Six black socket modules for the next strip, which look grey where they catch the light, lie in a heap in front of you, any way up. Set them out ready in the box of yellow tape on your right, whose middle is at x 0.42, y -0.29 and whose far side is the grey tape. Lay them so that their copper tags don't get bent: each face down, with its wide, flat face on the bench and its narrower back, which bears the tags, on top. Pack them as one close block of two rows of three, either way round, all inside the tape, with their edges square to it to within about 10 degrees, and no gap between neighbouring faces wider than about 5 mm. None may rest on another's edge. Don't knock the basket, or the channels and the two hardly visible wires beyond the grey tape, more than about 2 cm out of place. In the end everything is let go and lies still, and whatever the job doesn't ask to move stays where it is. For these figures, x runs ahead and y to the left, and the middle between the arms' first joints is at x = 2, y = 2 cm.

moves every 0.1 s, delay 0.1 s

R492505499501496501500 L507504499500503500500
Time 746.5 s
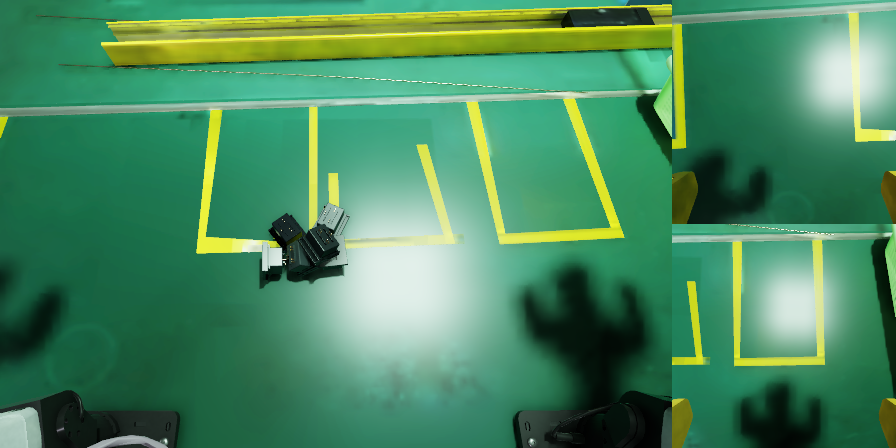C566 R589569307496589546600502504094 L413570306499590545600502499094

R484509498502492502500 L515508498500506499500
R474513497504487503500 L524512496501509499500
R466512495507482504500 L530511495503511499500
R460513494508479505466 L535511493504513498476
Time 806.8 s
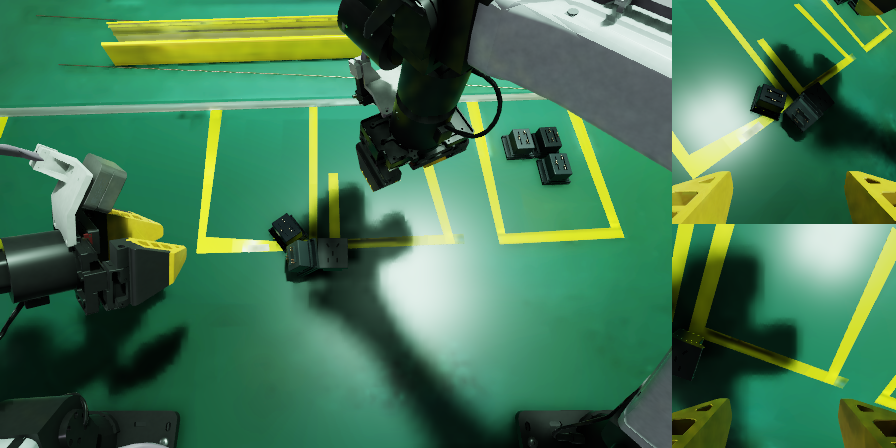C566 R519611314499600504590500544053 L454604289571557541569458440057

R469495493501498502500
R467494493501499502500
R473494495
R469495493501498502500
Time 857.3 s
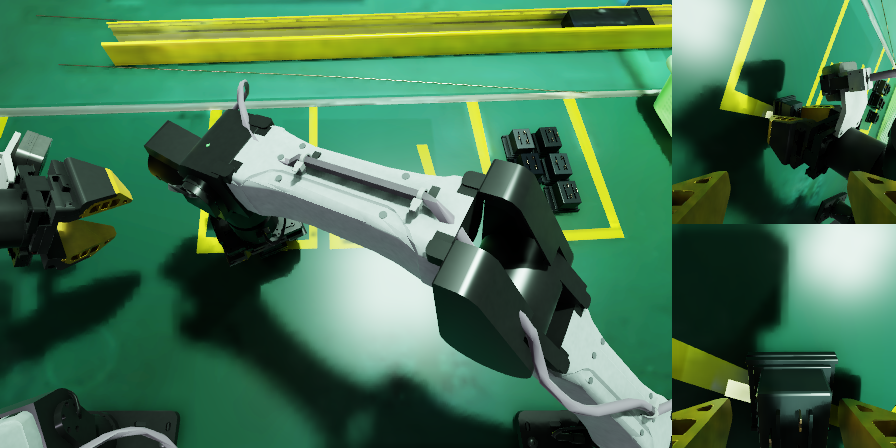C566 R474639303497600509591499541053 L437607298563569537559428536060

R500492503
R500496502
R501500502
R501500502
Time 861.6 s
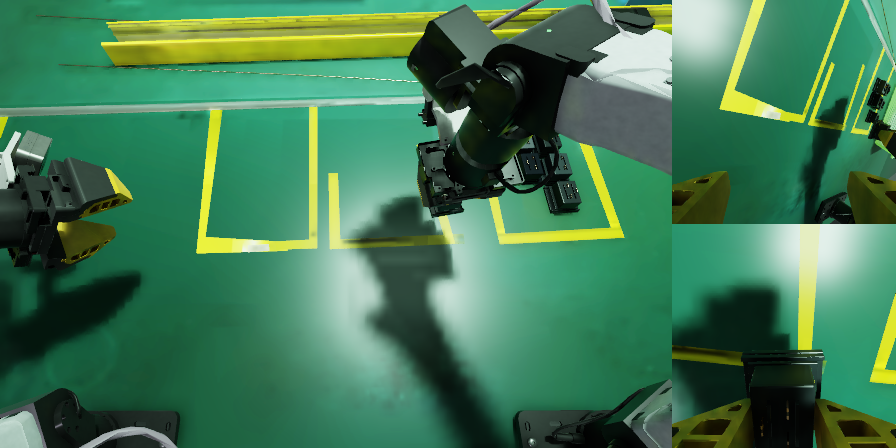C566 R536618310499599512598499517028 L437607298563569537559428536060

R527509495497500501490
R528509496498500502490
R531510496498500502490
R526510494497500501490
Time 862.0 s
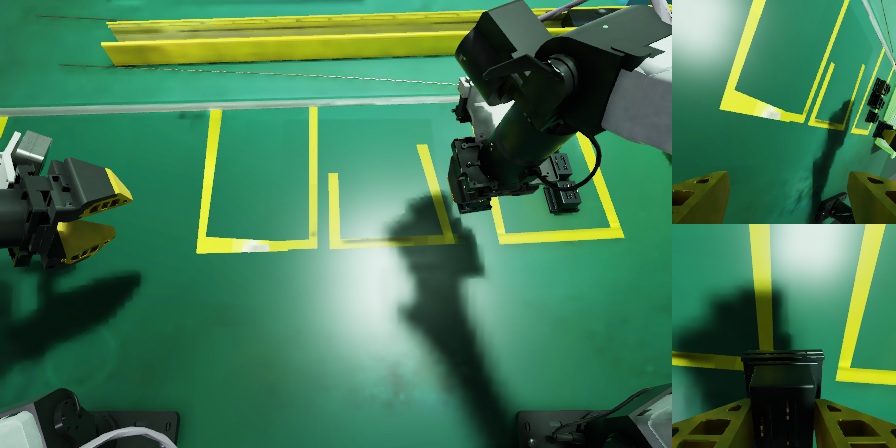C566 R547618312499599512599499514028 L437607298563569537559428536060

R526510495497500501490
R528511496497500502490
R534513497497501502490
R534513497497501502490
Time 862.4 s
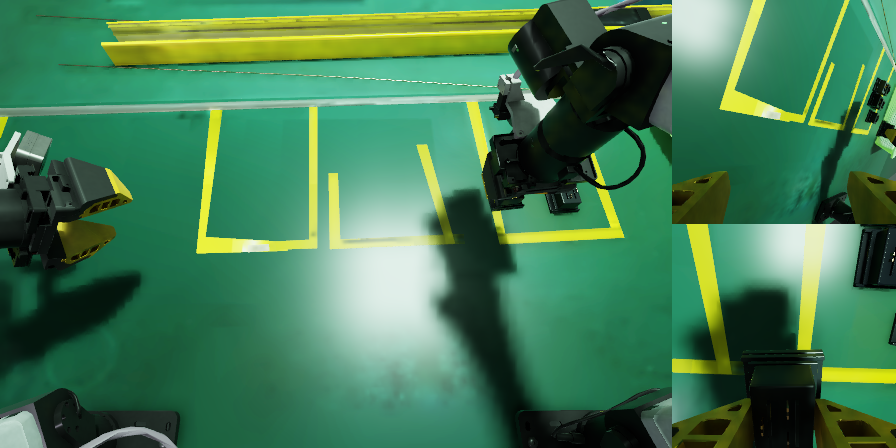C566 R560619313501599512600498509027 L437607298563569537559428536060

R529515497497500502490
R527516498497500502490
R521519499497500502490
R516523500497501503490
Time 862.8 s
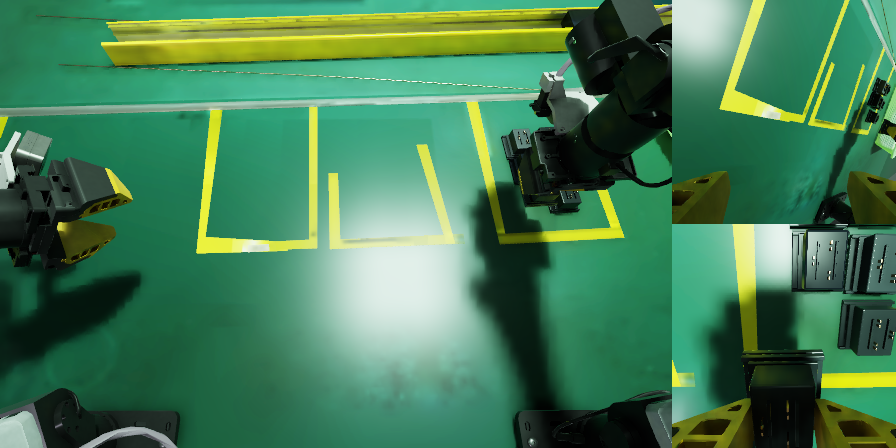C566 R571621316502599513600498505027 L437607298563569537559428536060

R508529500496500503490
R503533499494499503490
R499532496493498503490
R498530494493498503490
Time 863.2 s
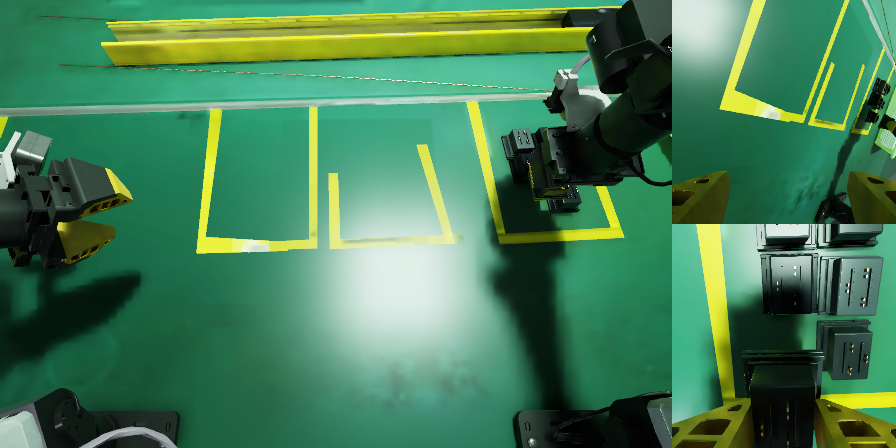C566 R575624319501599515600498504027 L437607298563569537559428536060

R498527494494499502490
R498527494494499502490
R498525493494499502490
R498525493494499503490
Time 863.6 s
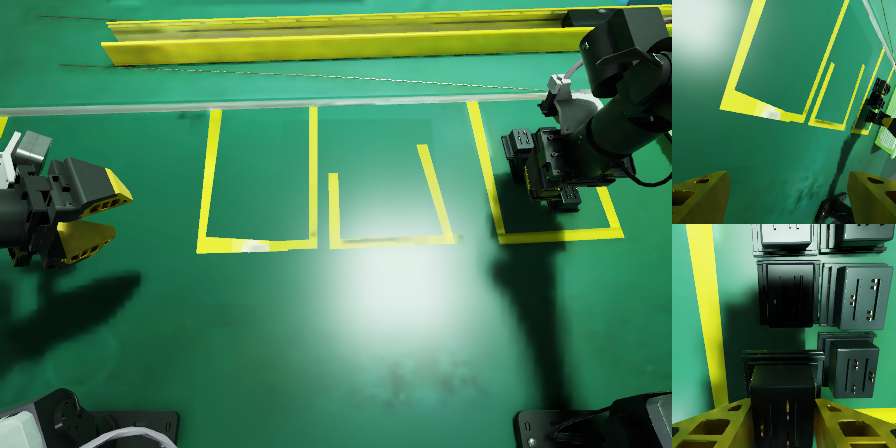C566 R575628320501599515600498505027 L437607298563569537559428536060

R498525493494499503490
R498526493494499503490
R497524492493499503490
R497522490494499502490
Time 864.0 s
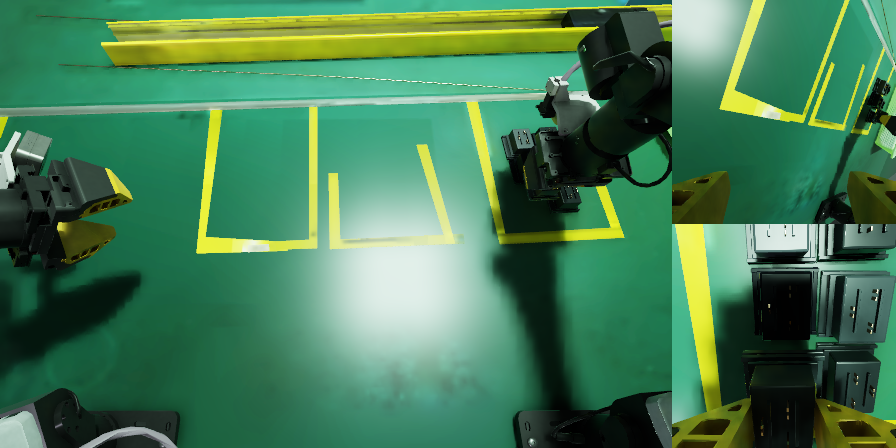C566 R576630321501599515600498505027 L437607298563569537559428536060

R496519490494500503490
R496518490494500503490
R496518490494500503490
R496517490494500503490
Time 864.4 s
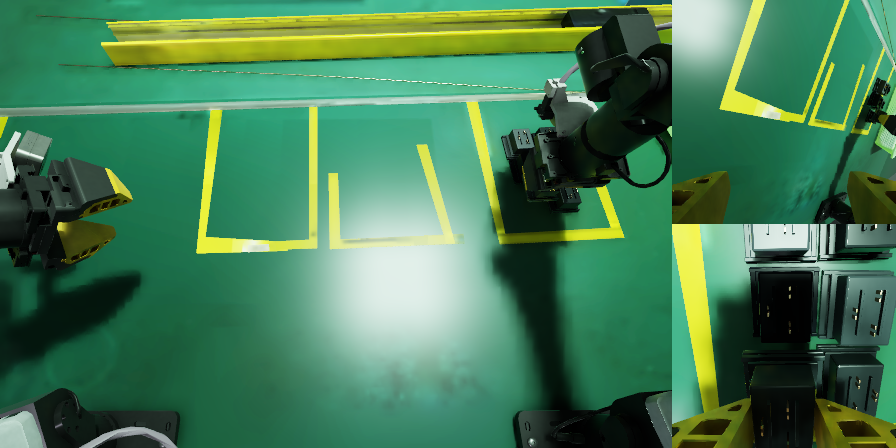C566 R576631321501599514600498505027 L437607298563569537559428536060

R497515492495500502490
R498509495
R499504498
hold
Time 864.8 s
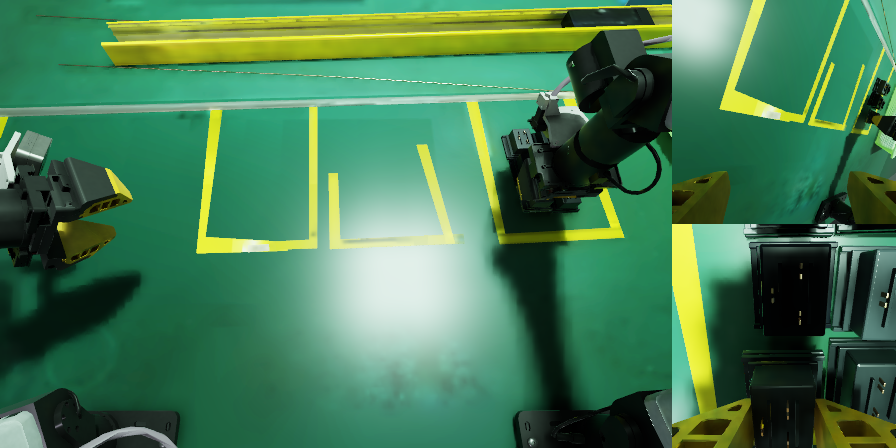C566 R575635319499600509600500505027 L437607298563569537559428536060

hold
hold
R501502501
R501503501
R502504501
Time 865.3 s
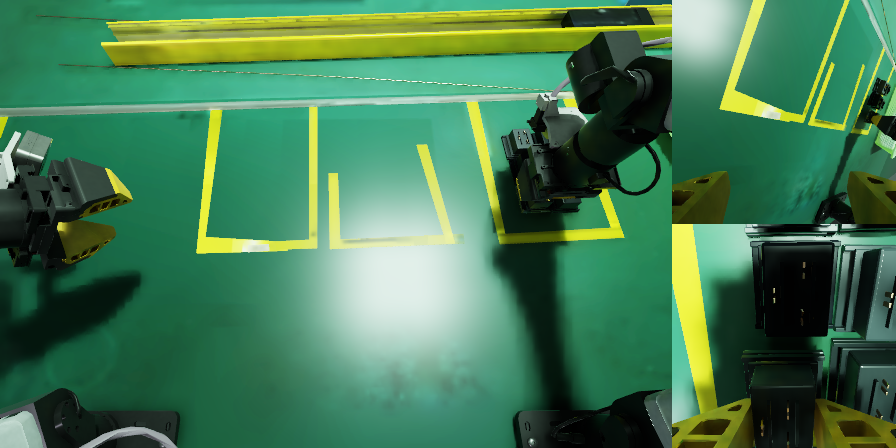C566 R575635319499600509600501505028 L437607298563569537559428536060

R502504501
R502504501499500499490
R502504501
R502503502
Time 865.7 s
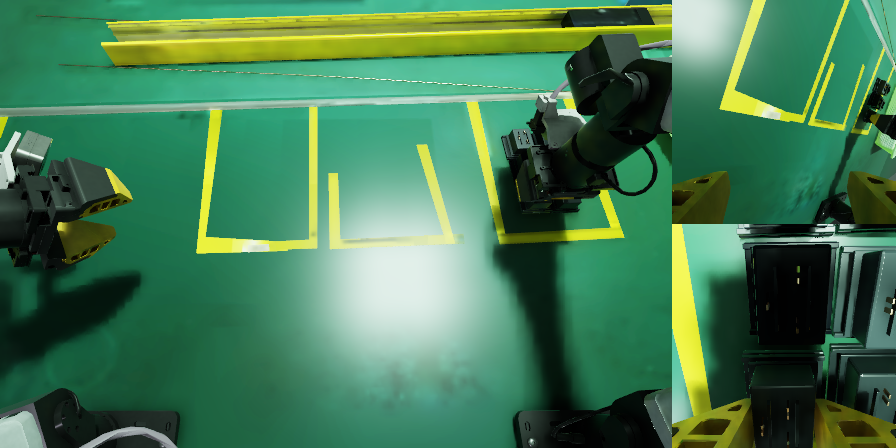C566 R575636319499600509600501505028 L437607298563569537559428536060

R502502503501500498490
R502500504
R502500503
hold
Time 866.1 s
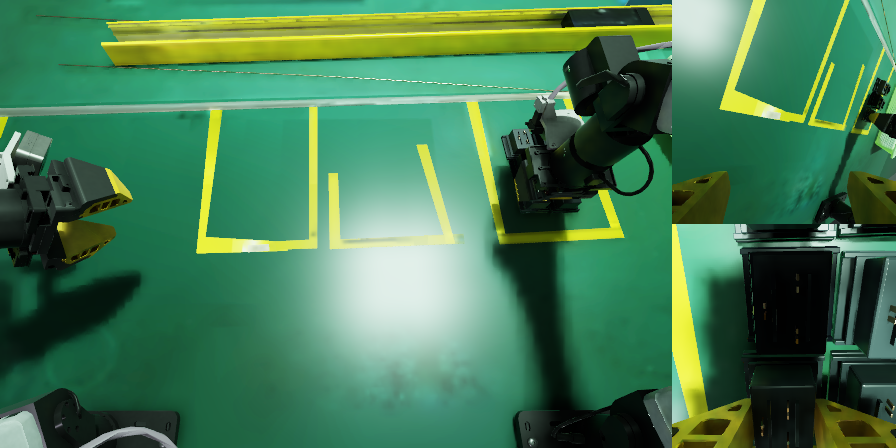C566 R575637320499600509600501504028 L437607298563569537559428536060

hold
R501499502
R501499502
R501499502
R501499502
R501498502
R501498502
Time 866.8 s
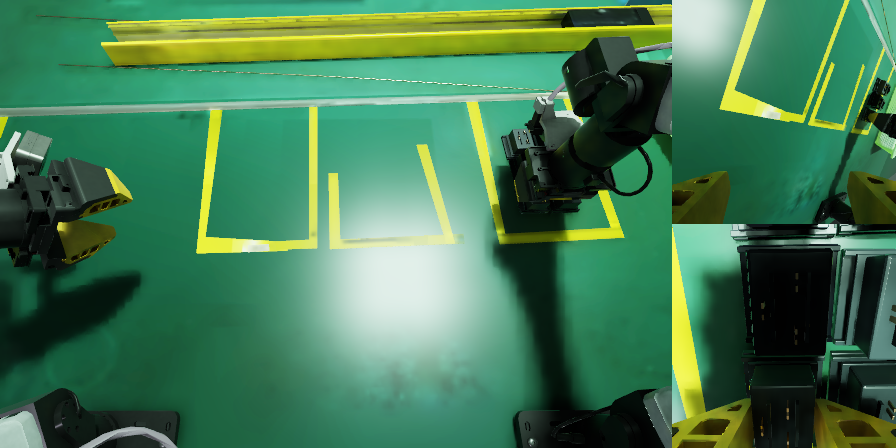C566 R576638320500600508600500504028 L437607298563569537559428536060

R500498502
R500498502
R499498502
R499498502
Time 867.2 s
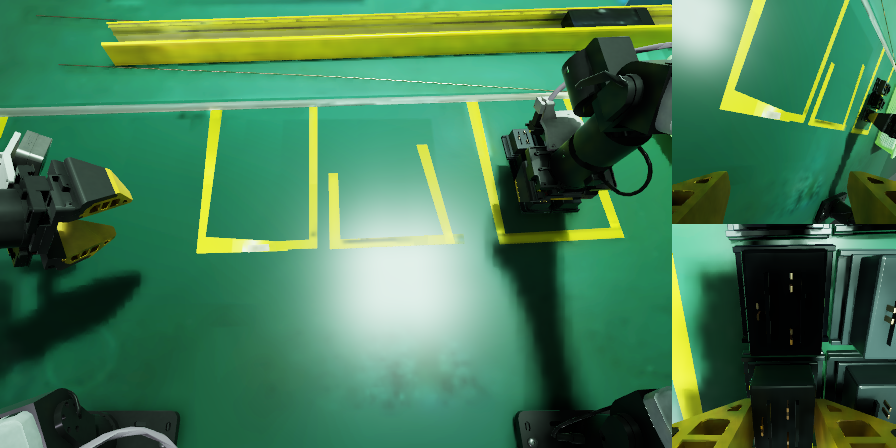C566 R576637320500600509600499504028 L437607298563569537559428536060

R499498502
R499498502
R499499502
R500499502
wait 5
R500500500501500501514
hold
hold
R499500498500500501490
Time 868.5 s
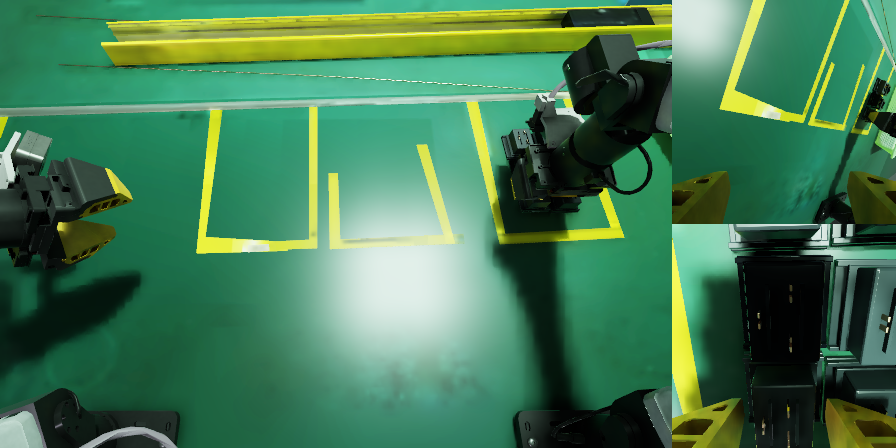C566 R576637321500600510600499504040 L437607298563569537559428536060

R499500498500500501490
R499500498500500500495
R499500498
R499500498
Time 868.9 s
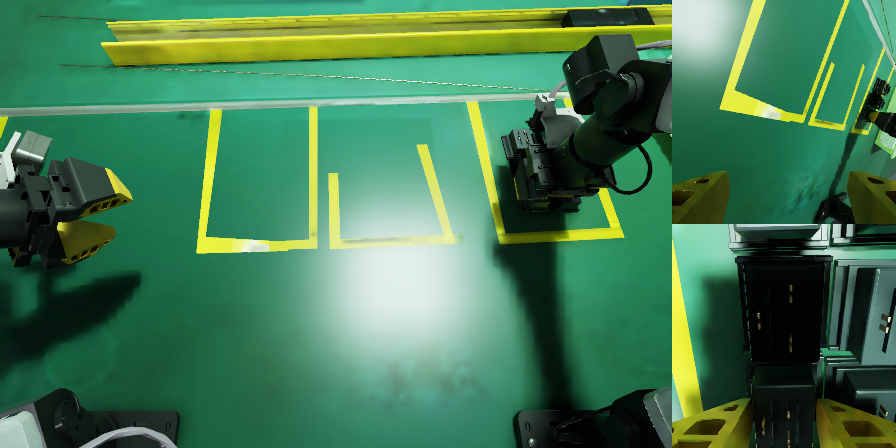C566 R576637321500600510600499504031 L437607298563569537559428536060

R499500498
R499500498
R500500498
R500500498
R500500498
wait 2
R500494500
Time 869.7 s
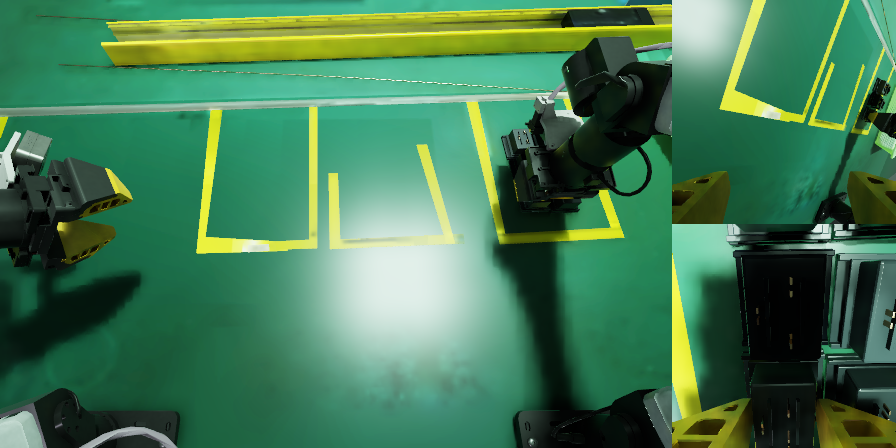C566 R576638320500600509600499504031 L437607298563569537559428536060

R500489500
R500483500
R500478502
R504476500500500501500
R507476498499500501500
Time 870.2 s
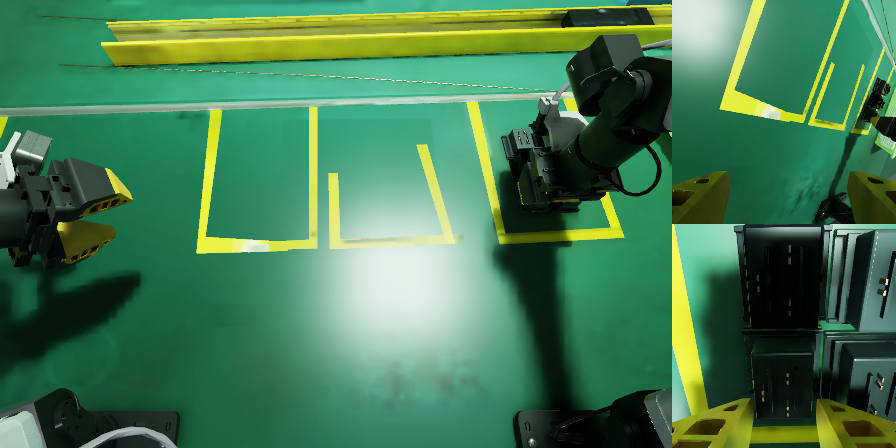C566 R576635318500600507600499504031 L437607298563569537559428536060

R512481489497500501500
R516486485495500501500
R513490490497500501500
R509498491498499501500
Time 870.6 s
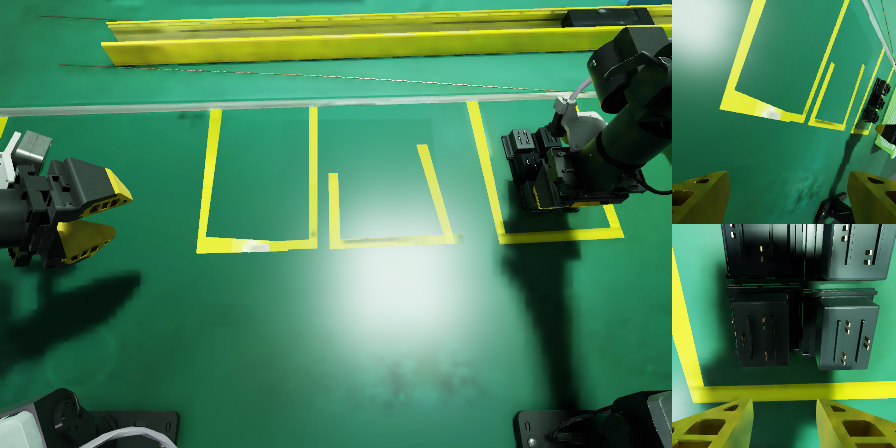C566 R579630312501600501600499504031 L437607298563569537559428536060

R507504490498499501500
R507508486497499502500
R505506490
R503506497
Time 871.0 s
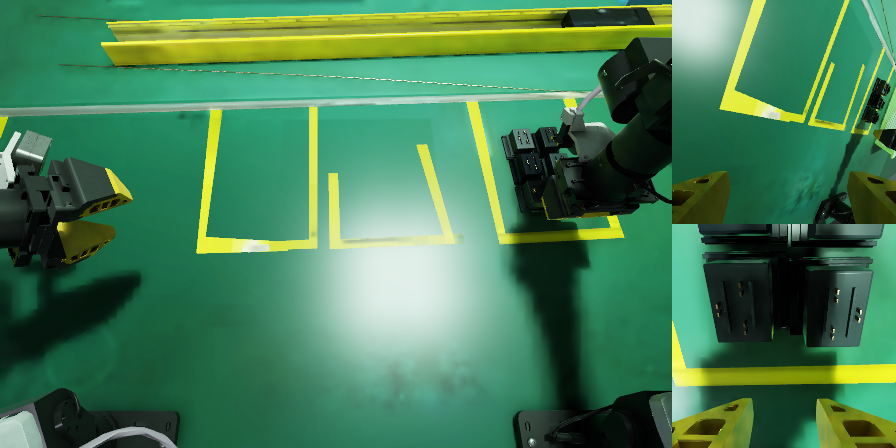C566 R581632309500600498600500505031 L437607298563569537559428536060

R501507501
R502509501
R502508499
R502508500
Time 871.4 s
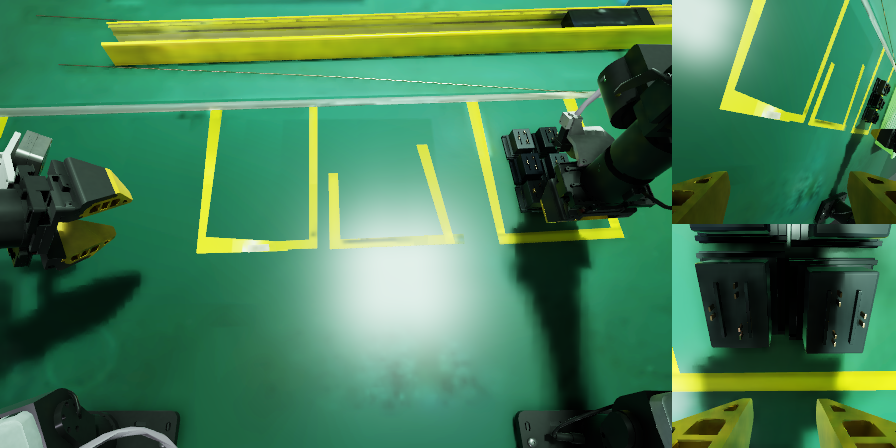C566 R582633309500600499600500505031 L437607298563569537559428536060

R502510501
R502512502
R501512500497501501500
R501512498496501501500
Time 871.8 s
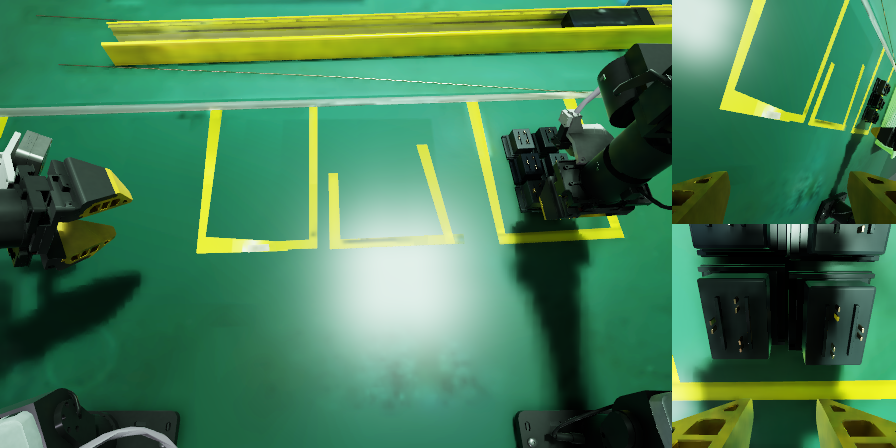C566 R582634311500600501600500505031 L437607298563569537559428536060

R501510497496501501500
R501510497496501501500
R501509497496501501500
R501509497496501501500
R502507498497501501500
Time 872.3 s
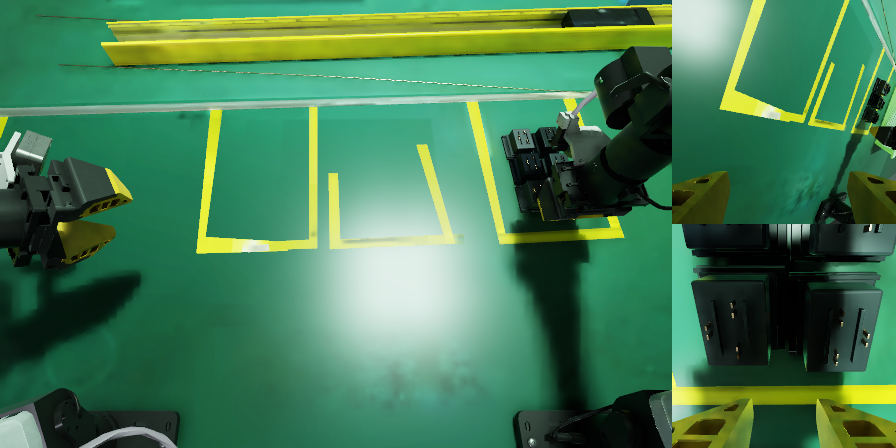C566 R582636310499600499600501505031 L437607298563569537559428536060

R502504499
hold
hold
hold
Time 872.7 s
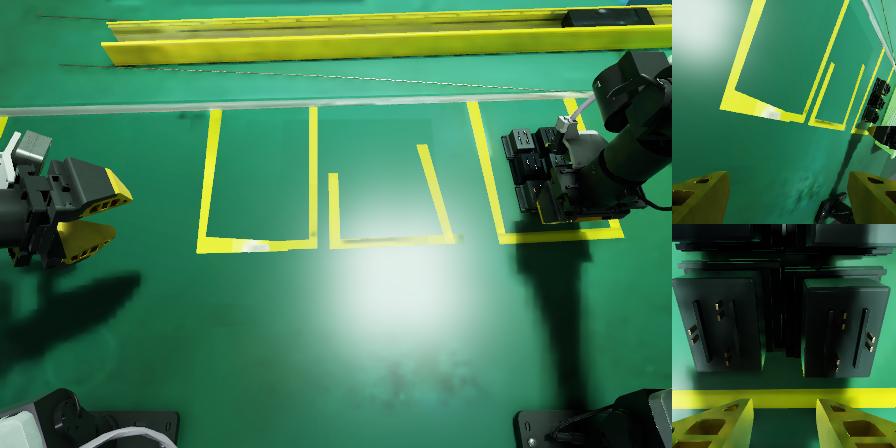C566 R582637310499600498600501504031 L437607298563569537559428536060

R500501503
R500501506
R500501510
R500499514
R499496518
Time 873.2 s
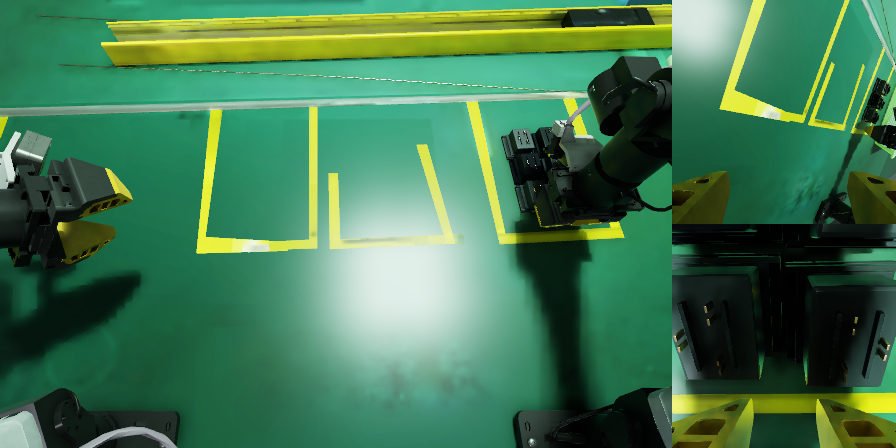C566 R582639309499600495600502504031 L437607298563569537559428536060

R499495519503499499500
R499494517503499499500
R499495516503499499500
R499495516503499499500
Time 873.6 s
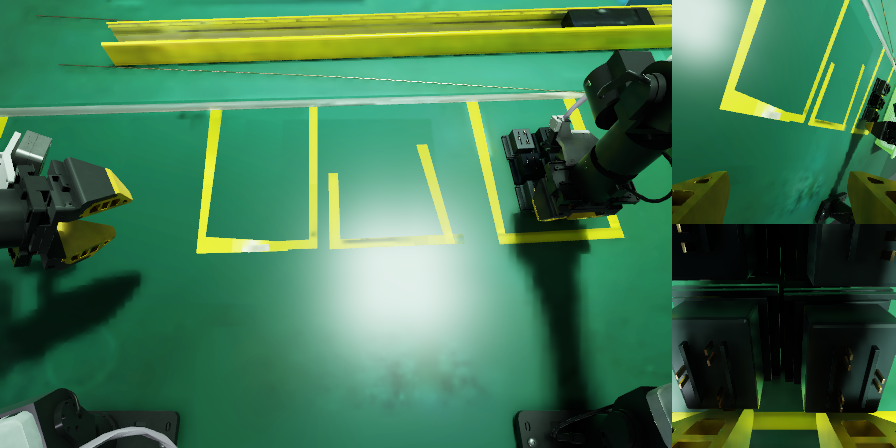C566 R582639312499600495600502504031 L437607298563569537559428536060

R499495515503499499500
R499494513503499499500
R499493511503499499500
R499493511503499499500
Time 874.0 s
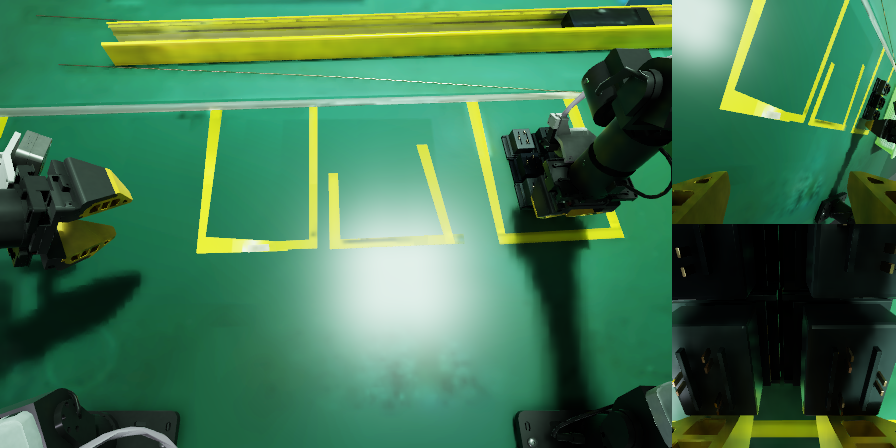C566 R582640313499600495600502504031 L437607298563569537559428536060

R498493511503499499500
R498493511503499499500
R499495508
R500497504
R500499502
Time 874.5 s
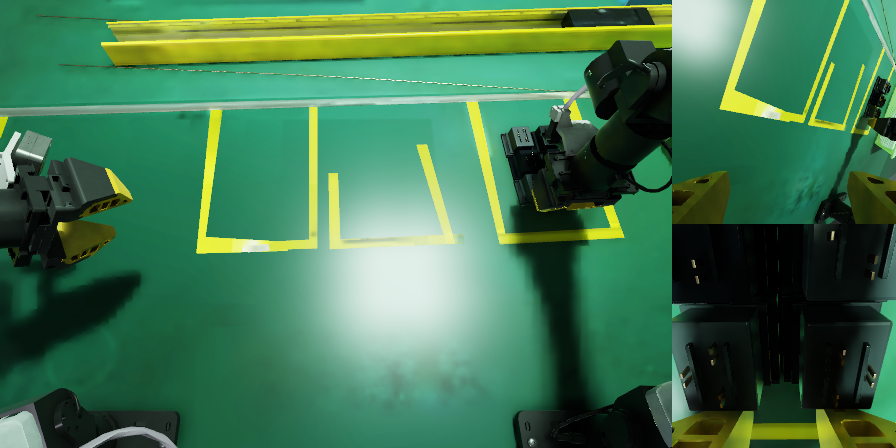C566 R582638316499600497600501504031 L437607298563569537559428536060

hold
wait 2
R499492499
R499484497
R500473494
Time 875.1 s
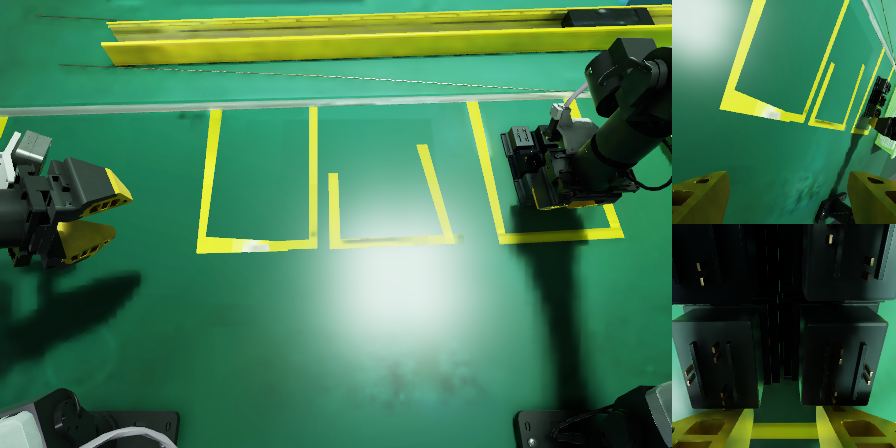C566 R582637316499600497600501505031 L437607298563569537559428536060

R500465493
R500459504504500500500
R500457516505500500500
R500465524504500500500
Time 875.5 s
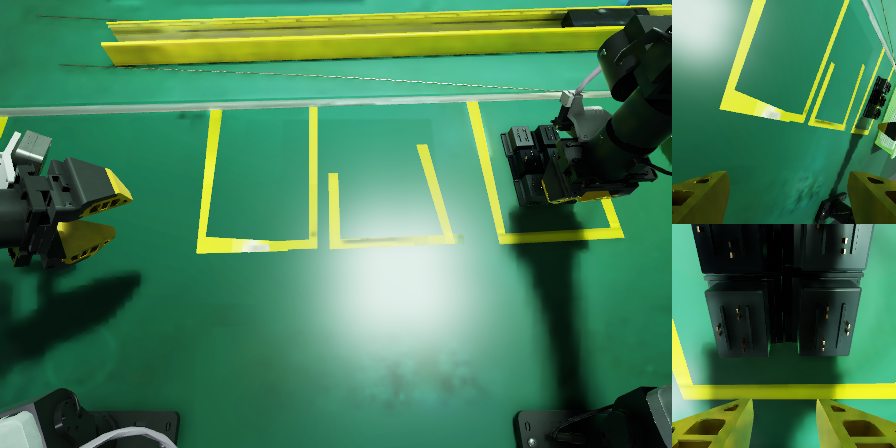C566 R582628316499600495600501505031 L437607298563569537559428536060

R500475527
R499487527500500500540
R498493523498500500540
R498495514498500500536
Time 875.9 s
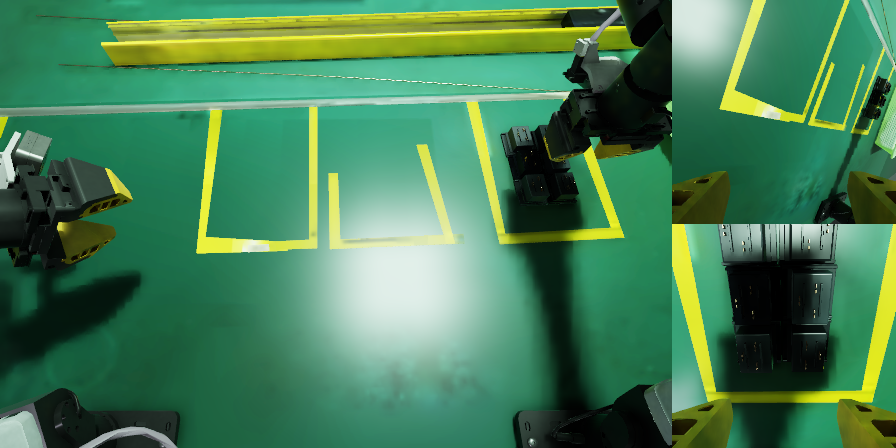C566 R582619327499600500600501505061 L437607298563569537559428536060

R499495512499500500518
R499495511498501500508
R499495512
R499498507
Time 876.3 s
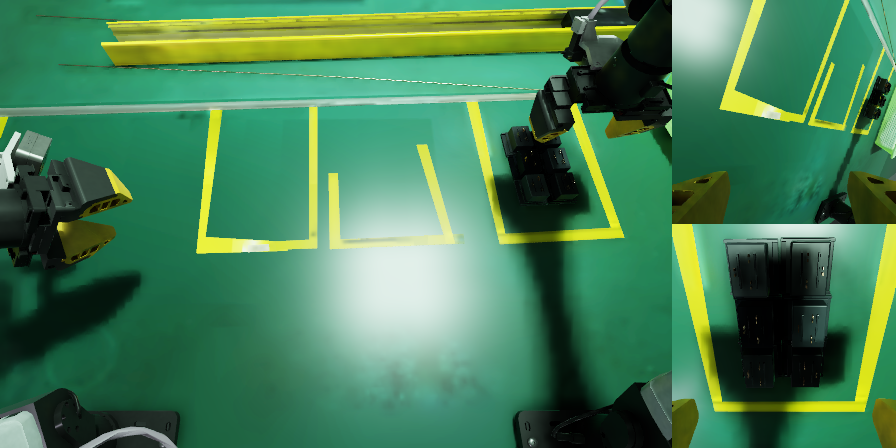C566 R582616333499600500600501505088 L437607298563569537559428536060

R499496509
R499492513
R499495511
R499499504
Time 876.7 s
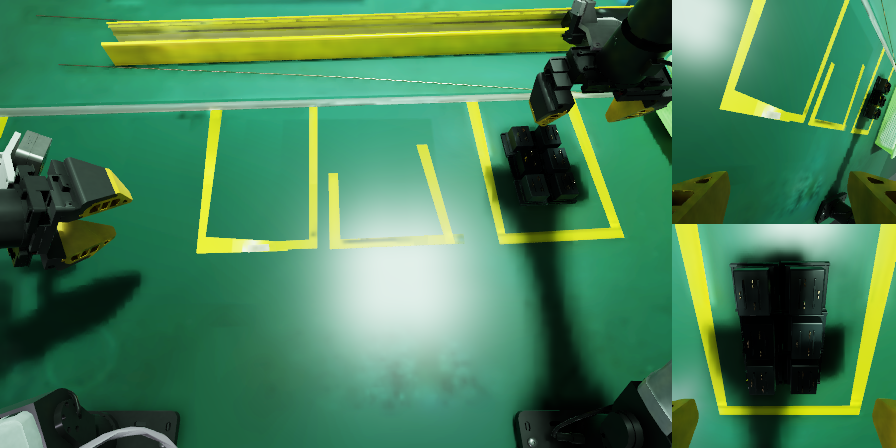C566 R582614338499600500600501505088 L437607298563569537559428536060

R499502497
R499502496
R500502496
R500502496
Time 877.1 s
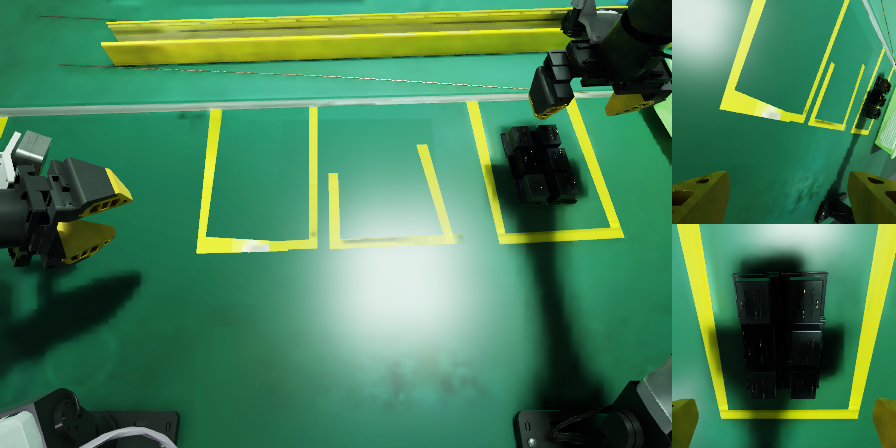C566 R582614339499600500600501505088 L437607298563569537559428536060

R500502497
R500502498
R500501498
R500501498
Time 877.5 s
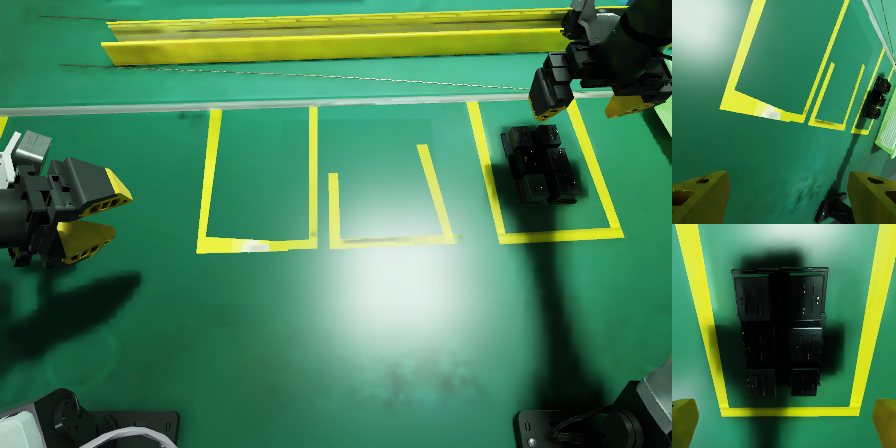C566 R582614338499600499600501505088 L437607298563569537559428536060

R500501498
hold
hold
hold
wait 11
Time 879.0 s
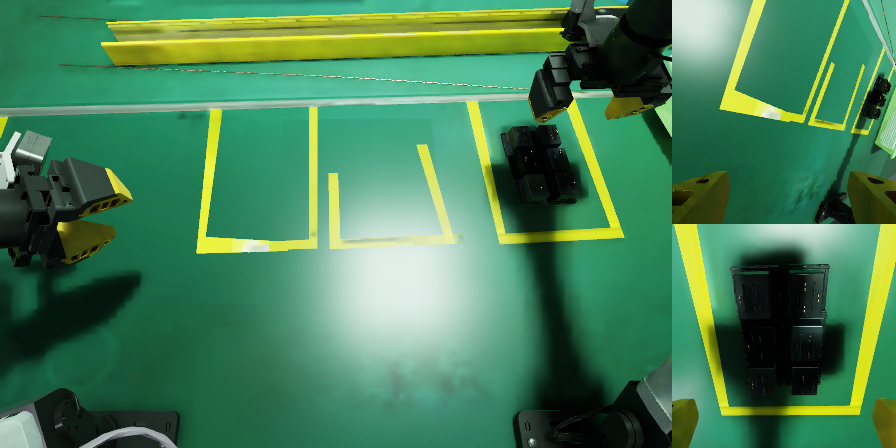C566 R582614338499600498600501504088 L437607298563569537559428536060

hold
hold
hold
hold
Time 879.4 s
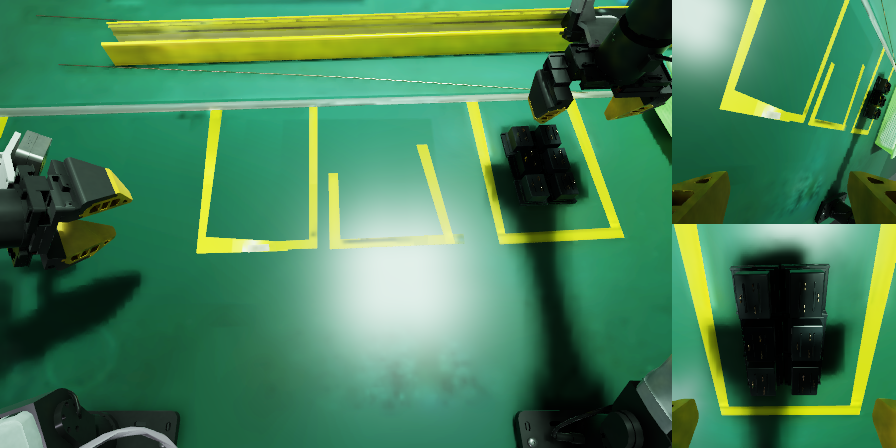C566 R582614338499600498600501504088 L437607298563569537559428536060

hold
hold
hold
hold
